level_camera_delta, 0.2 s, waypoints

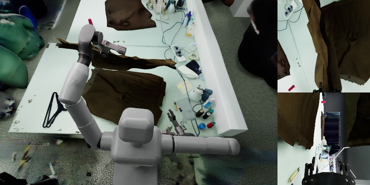R 280 1133 443, -37 7 93, 0 -100 7, 59. L -190 733 715, 13 90 41, -28 43 -86, 21. Camera 1288, 2 87 49, 100 -2 0

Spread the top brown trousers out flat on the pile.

R461480523494500519457 L500500500500500500479
